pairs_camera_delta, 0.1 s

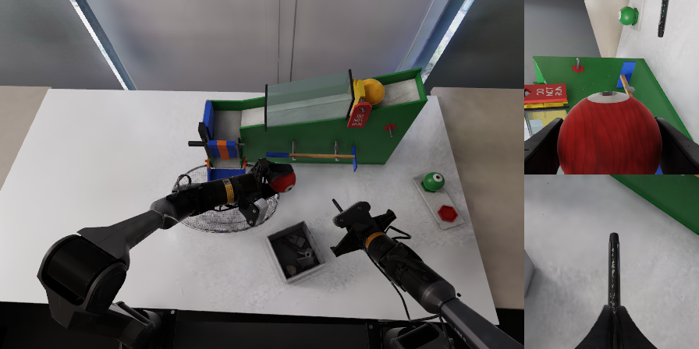R 222 119 784, -14 -21 97, 84 -55 0, 3. L 49 10 739, 90 -19 38, -21 59 78, 65. Camera 875, -2 -46 -89

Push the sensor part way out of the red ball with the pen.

R: position x=+16 y=+10 z=+27 rotation rx=-0.6 ry=+0.4 rz=-0.1 grip=-3 | L: position x=+0 y=+0 z=+0 grip=-12
